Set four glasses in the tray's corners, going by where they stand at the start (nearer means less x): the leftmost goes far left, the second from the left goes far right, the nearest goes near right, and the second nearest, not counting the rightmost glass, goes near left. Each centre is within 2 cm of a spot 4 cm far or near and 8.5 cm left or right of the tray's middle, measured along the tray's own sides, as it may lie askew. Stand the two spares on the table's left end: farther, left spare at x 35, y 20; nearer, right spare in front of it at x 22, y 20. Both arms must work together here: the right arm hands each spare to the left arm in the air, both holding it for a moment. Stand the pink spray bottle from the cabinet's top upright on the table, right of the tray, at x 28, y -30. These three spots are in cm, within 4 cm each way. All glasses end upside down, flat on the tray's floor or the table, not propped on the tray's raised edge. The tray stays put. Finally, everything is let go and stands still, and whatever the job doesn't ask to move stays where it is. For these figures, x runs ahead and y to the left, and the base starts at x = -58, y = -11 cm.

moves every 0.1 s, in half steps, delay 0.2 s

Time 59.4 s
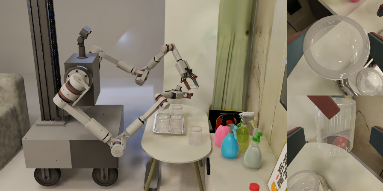C520 R570664710563521575576500436076e463711628 L581662720541575448421500438069e501659807 E500534

hold
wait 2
L492508510498504500490e498512512
L474530540498512502490e490534544
L449552578498522506490e481556582
L425566607498530504490e467570612
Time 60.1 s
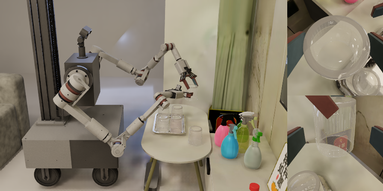C520 R570664710563521575576500436076e463711628 L579662720538575446419499442069e500661809 E500534

L405568619498534500490e451576627
L387568621500536500490e440570627
L385558609502534498490e435556617
L403542583502528496490e443538593
L439526551502516498490e463522554
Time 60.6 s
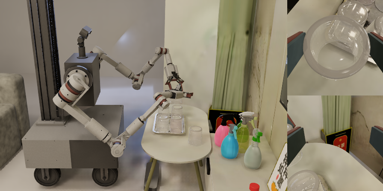C520 R570664710563521575576500435076e463711628 L554678748518574435404498471069e490677836 E500534

L478512522e486508520
L498502504
hold
hold
hold
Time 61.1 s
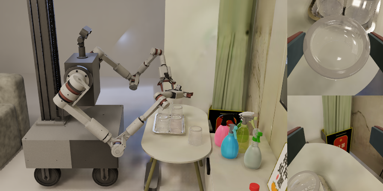C520 R570664710563521575576500436076e463711628 L543682758513575435402499480069e483682849 E500534

L500512500
L500524500
L498530500
L498530500
L498528500
L498526500
L498528500
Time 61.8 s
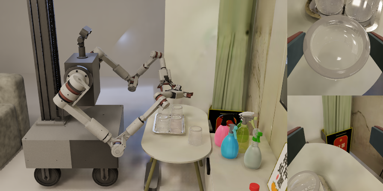C520 R570664710563521575576500436076e463711628 L543688758512575435402499480069e480685849 E500534

L498530500
L500528500
L500524500
L498516500
L498510500
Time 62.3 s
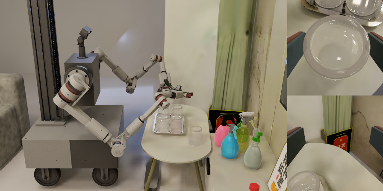C520 R570664710563521575576500436076e463711628 L543695758513575435402499481069e477689849 E500534

L500508500
L500504500500500500514
L500502500500500500510
L500502500500500500509
hold
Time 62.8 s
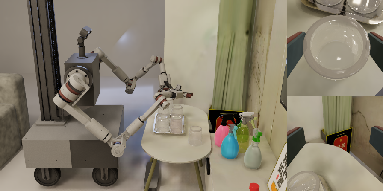C520 R570664710563521575576500436076e463711628 L543697758513574434402500481072e476690849 E500534

hold
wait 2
L498488500
L498476500
L502472500
L502472500
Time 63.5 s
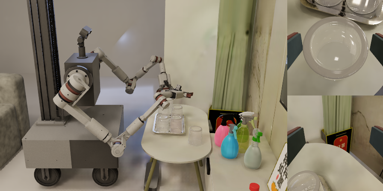C520 R570664710563521575576500436076e463711628 L543696757512574434402500481077e477690849 E500534

L500472500
L500472500
L502476498
L502488498
hold
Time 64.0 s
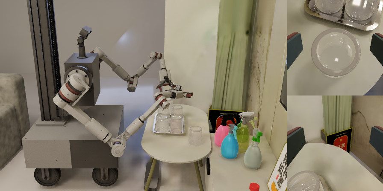C520 R570664710563521575576500436076e463711628 L543688758513575435402500481077e480686849 E500534

hold
hold
R521532422502510500500e472520472
R554600244504536502500e405556411
R540584296504530504500e425542429
R514594258498534502500e405536417
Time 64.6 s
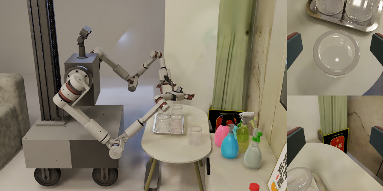C520 R573668696568519571572501431076e459713624 L543687758513575435402500480077e480685849 E500534

R500590230494538498500e393534411
R495556352494522502500e442516450
R496512474
hold
hold
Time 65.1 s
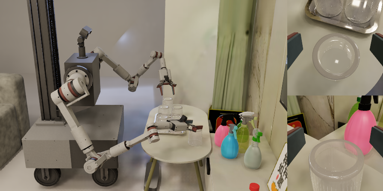C520 R577687642584521550551500414076e438722605 L543687757512574434402500481077e481685848 E500534

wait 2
R500512500
R500524500
R500528500
R500528500
R498522502
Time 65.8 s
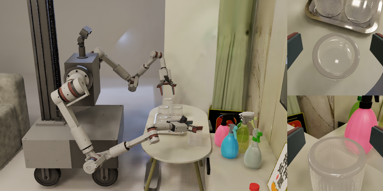C520 R577690643584521550551499414076e436723605 L543687757512574434402500481077e481685848 E500534

R498524502
R500526500
R500526500
R500524500
R500522500
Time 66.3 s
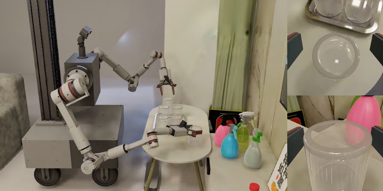C520 R577696643584521550551499414076e433724606 L543687757512574434402500481077e481685848 E500534

R500514500
R500508502
R500508500
R500504500500500500460
R500500500500500500460
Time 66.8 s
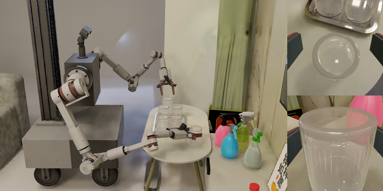C520 R577700643584521550551499414076e431725607 L543687757512574434402500481077e481685848 E500534

R500500500500500500460
R500502500500500500460
R500502500500500500460
R500488500
R500476500
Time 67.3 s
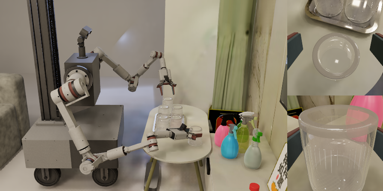C520 R577700643584521550551499414071e431725607 L543687757512574434402500481077e481685848 E500534

R500472500
R500470500
R500470500
R500474500
R500486498
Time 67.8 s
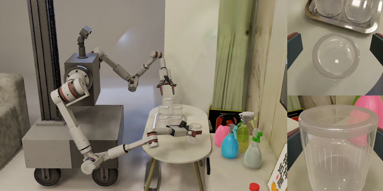C520 R576696644584522550551500414071e433724607 L543687757512574434402500481077e481685848 E500534

R500496498
hold
hold
L516496490500496500500e508496490
L553482459498486504500e531482458
L593462421496474506500e557464419
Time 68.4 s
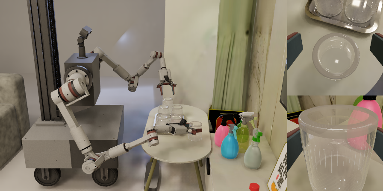C520 R576693644584521550551499414071e435723606 L544687757513575435402500480077e482684846 E500534

L617442389498466504500e571442387
L619430367500464502500e573422369
L605420361502466498500e561410366
L581418369504470496500e545408374
L555426394504476494500e529420398
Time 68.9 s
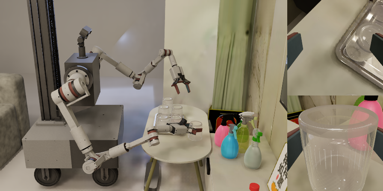C520 R577693644584521550552499414071e435723606 L572675733530575440413496452077e495672824 E500534

L529452436502486494500e514450440
L508480474e504482478
L500498496
hold
hold
